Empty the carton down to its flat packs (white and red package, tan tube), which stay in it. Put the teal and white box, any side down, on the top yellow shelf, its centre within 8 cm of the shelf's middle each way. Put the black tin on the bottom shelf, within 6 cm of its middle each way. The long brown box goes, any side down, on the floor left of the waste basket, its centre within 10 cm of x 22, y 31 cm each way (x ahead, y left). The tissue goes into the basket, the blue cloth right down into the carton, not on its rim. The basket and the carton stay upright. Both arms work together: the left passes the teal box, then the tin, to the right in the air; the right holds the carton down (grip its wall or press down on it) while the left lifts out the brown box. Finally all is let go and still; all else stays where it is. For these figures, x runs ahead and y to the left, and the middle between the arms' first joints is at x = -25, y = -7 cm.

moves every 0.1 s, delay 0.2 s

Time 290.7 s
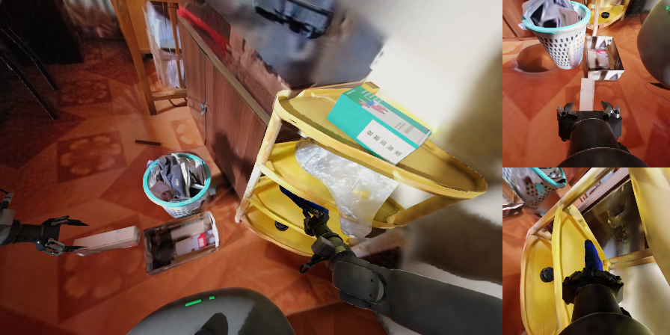C552 R575649326493550586536421549010e642554226 L384692297550584519537499407078e374555233

R463476489505496504491
R459470482505491502491
R456463476506487501491
R456463467505483500491
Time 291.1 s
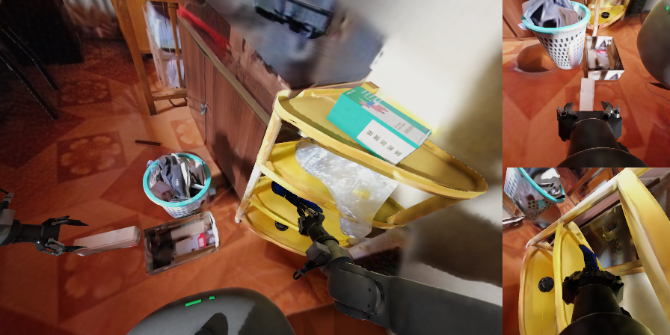C552 R562639322486543589535418545010e642552227 L384692297550584519537499407078e374555233

R455467459504481500491
R460481448500480500491
R464493440496480500491
R460507444494480498491
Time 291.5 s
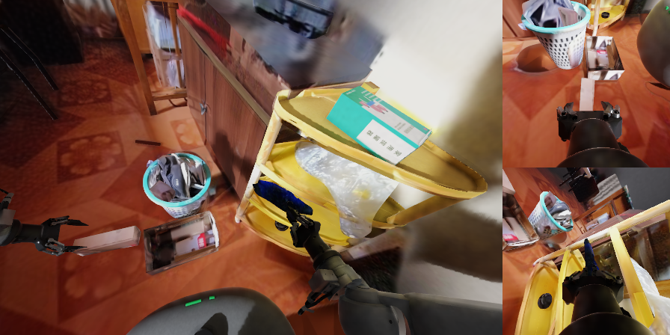C552 R547626309466537586525415547010e642542231 L384692297550584519537499407078e374555233

R454515452494480498491
R449524477494485498491
R445530497494488497491
R445529515496492498491
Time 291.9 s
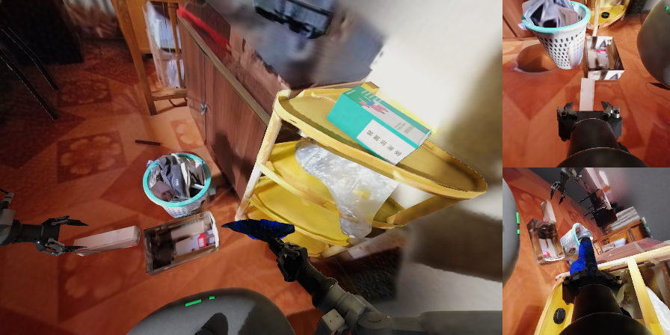C552 R526633285442548566503420560010e641545231 L384692297550584519537499407078e374555233

R445531520496494498491
R443533518496494498491
R441535515495493497491
R441537513494492497491e448573514
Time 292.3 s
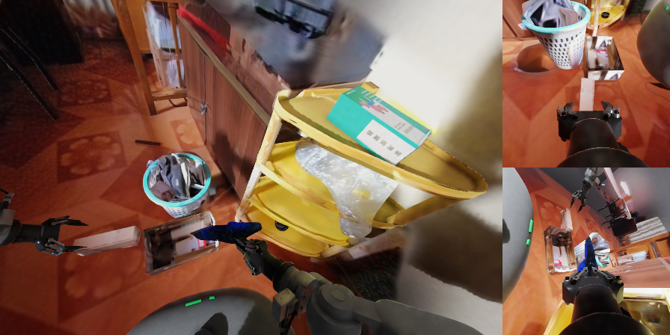C552 R508645290438555556490424564010e636576220 L384692297550584519537499407078e374555233

R440536513494492497491e444564518
R440536513494492497491
R439534513495491496491
R448533510495492496491
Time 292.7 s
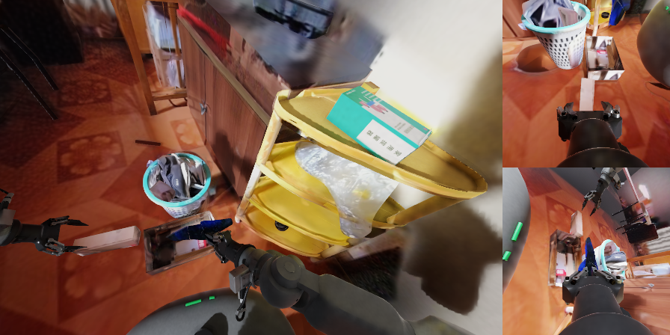C552 R485661295436563544477430568009e616603226 L384692297550584519537499407078e374555233

R453528508496493497491e452525519
R468520506497496498491e464518509
R476511504497498499491
R489504504
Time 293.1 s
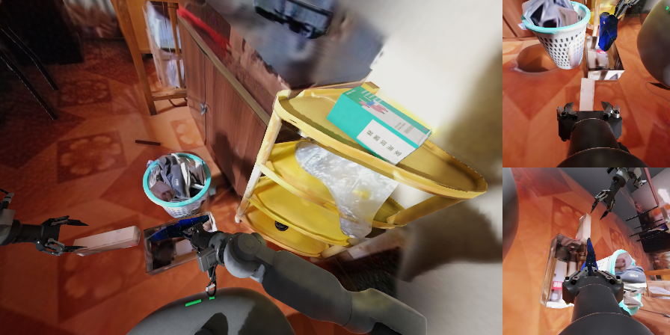C552 R467674299436569532466436569009e598615237 L384692297550584519537499407078e374555233

R494500501
R498500499
R498499499
R498499499
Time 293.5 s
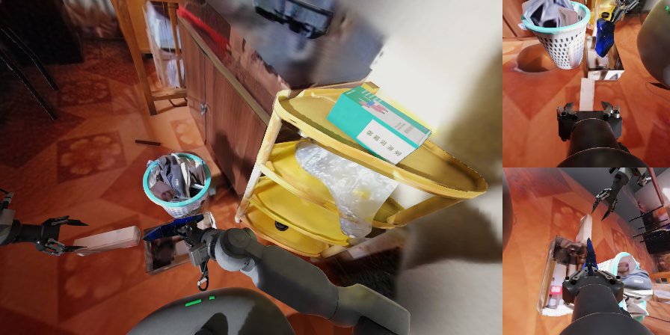C552 R463676300436571531465438570009e593617239 L384692297550584519537499407078e374555233

R498499499
R498499499
hold
hold
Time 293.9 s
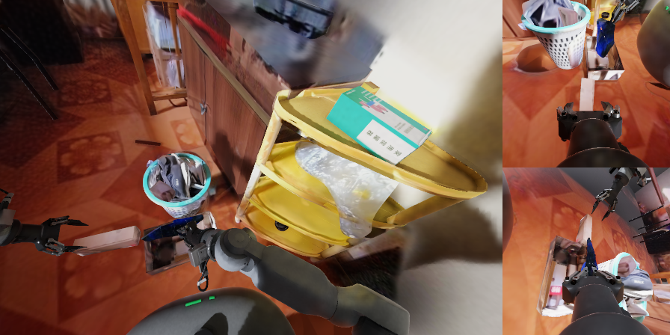C552 R463676300436570530464438570009e593617239 L384692297550584519537499407078e374555233

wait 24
R501509500501499500491
R502519500502498500491
R506539500503497499491
R507551500504495499491
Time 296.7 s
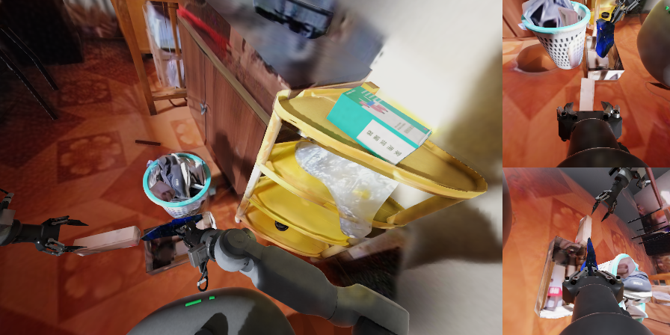C552 R462678301435569531464436568009e592617238 L384692297550584519537499407078e374555233

R509553499503496499491
R509548499502497498491
R506537497
R505529496500499499491
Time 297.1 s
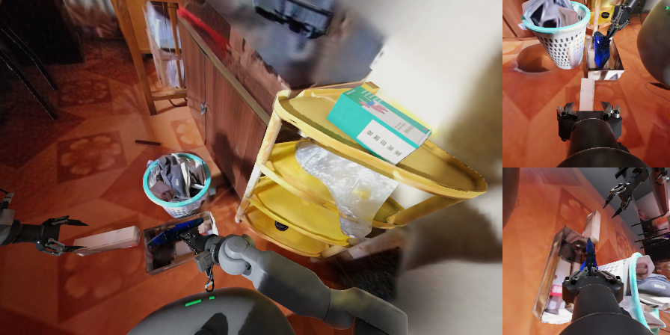C552 R464696301433567531459432561009e591618237 L384692297550584519537499407078e374555233

R503522495
R504521495
R502512496
R502505498
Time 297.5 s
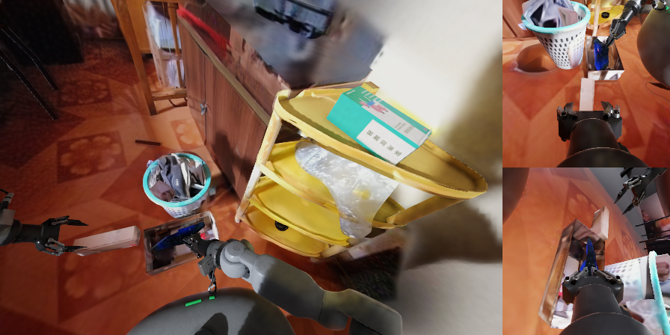C552 R465704300433568530459432560009e590619236 L384692297550584519537499407078e374555233

R502503499
R502502499
R502502499
R502502499
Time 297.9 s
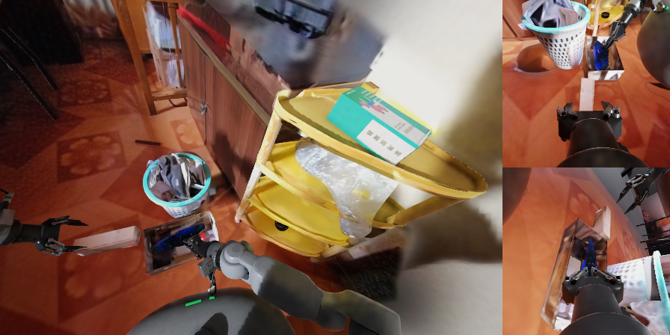C552 R465706299433568530458432560009e589619236 L384692297550584519537499407078e374555233

R502502500
R502502500
hold
hold
hold
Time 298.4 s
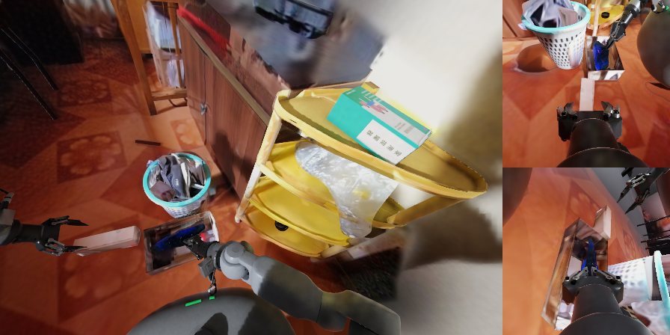C552 R465706299433568530458432560009e589619236 L384692297550584519537499407078e374555233

hold
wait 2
R499498501500500500540
R499496502500500500540
R501489503500500500540
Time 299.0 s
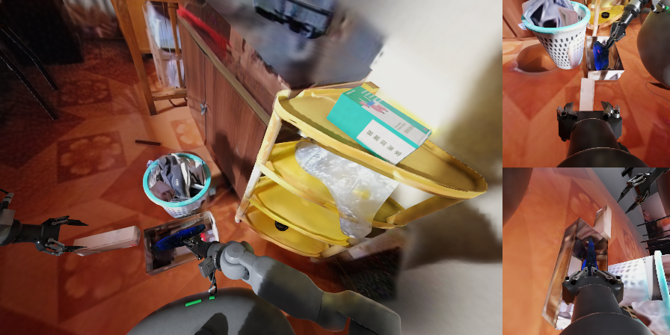C552 R465706299433568530458432561016e590619236 L384692297550584519537499407078e374555233

R503482504501500501534
R509476502501500501521
R515475498500501500511
R520467494
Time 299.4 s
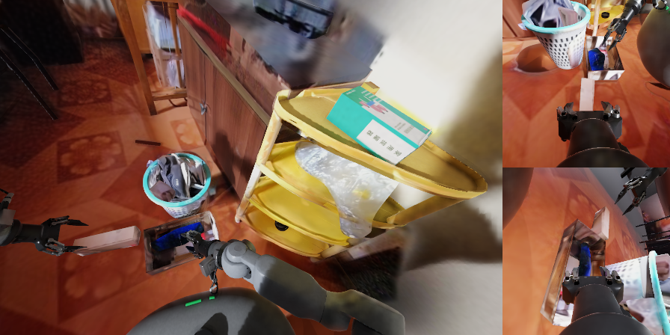C552 R467701299433568530458432560067e593617235 L384692297550584519537499407078e374555233

R522461491
R520455493
R517453494
R510460496
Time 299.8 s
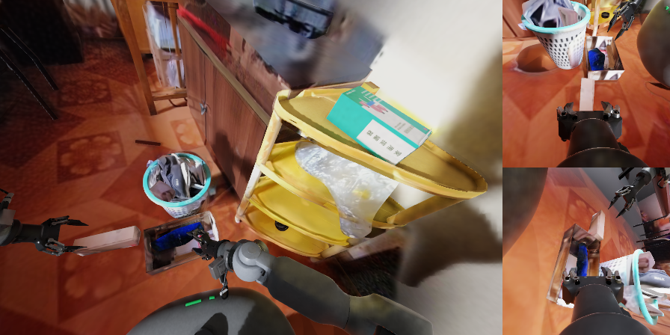C552 R475689296433568530458433561069e602613234 L384692297550584519537499407078e374555233

R506470497
R503484498
R501493500
hold
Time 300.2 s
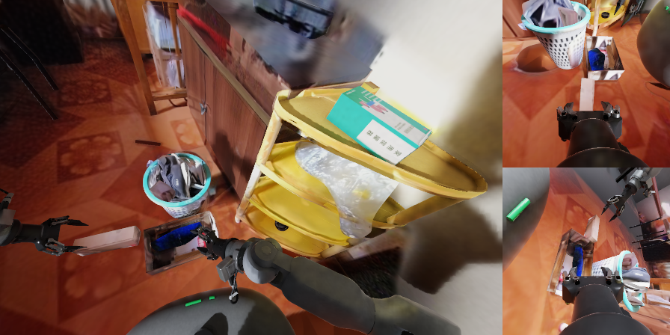C552 R479676294433568530458432561069e609608233 L384692297550584519537499407078e374555233

hold
hold
hold
hold
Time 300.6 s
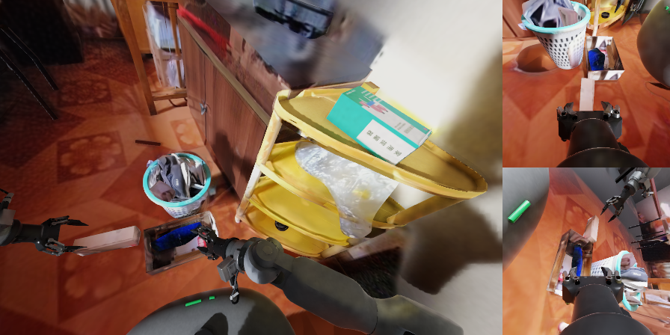C552 R479675294433568530459432561069e610608233 L384692297550584519537499407078e374555233

hold
hold
hold
hold
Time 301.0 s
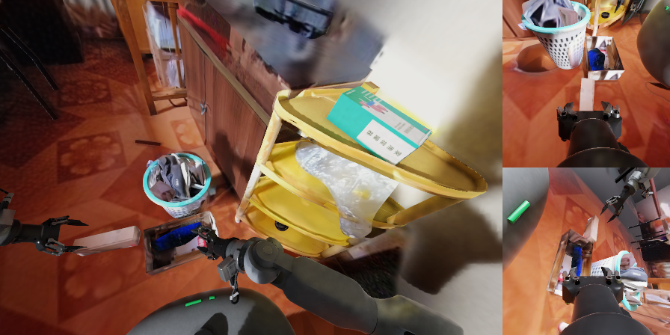C552 R479675294433568530459432561069e610608233 L384692297550584519537499407078e374555233

hold
hold
hold
hold
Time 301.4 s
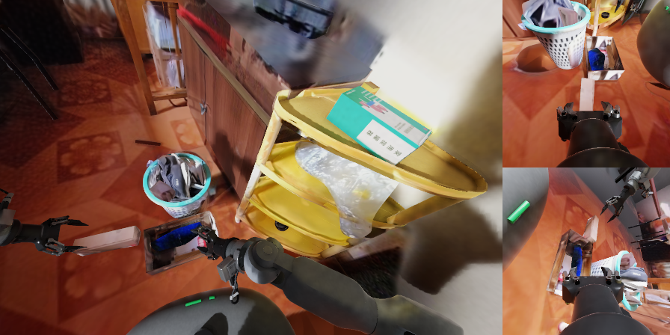C552 R479675294433568530459432561069e610608233 L384692297550584519537499407078e374555233

done
